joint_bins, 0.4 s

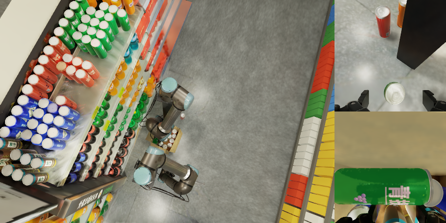R joints -203 50 57 -200 -97 -109, 13 -41 178, 13 -1 -99, -8 -100 0, 65. L joints -101 42 76 -193 -106 -45, -169 295 236, 30 22 -93, 60 -80 0, 87. Camera -128 179 2610, 6 -21 -98, -96 -27 0

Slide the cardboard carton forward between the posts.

113 128 128 126 129 113 192 128 128 128 128 128 128 254
